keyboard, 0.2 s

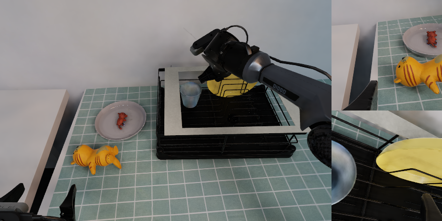R 164 387 505, 26 74 62, 87 -46 17, 23. L -273 418 157, -5 31 95, 99 13 1, 100. Camera 577, -3 74 67, 100 4 0

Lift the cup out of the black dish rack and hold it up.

R> a9 f6 s4 e4 j7
